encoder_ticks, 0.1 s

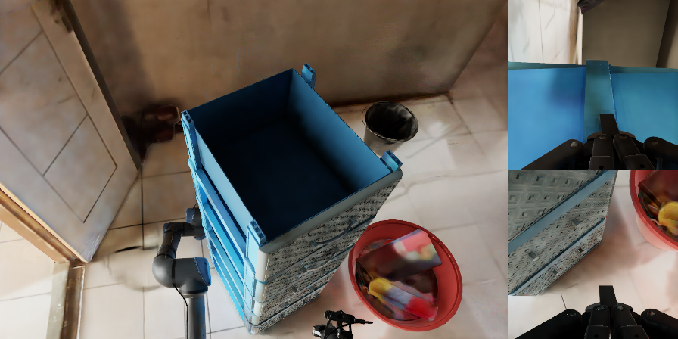R joints -1 -53 -79 -140 62 87, 258 -239 575, 47 -4 -88, 0 -100 4, 0. L joints -75 -152 -68 22 -1 -77, 778 122 230, 23 -97 1, 7 3 100, 0. Camera 3 4 1845, 54 8 -84, 19 -98 3
2031,1449,1149,460,2754,3040,0,1192,321,1274,2298,2033,1171,0

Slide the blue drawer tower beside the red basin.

2031,1449,1149,460,2754,3040,0,1183,317,1281,2327,2031,1139,0
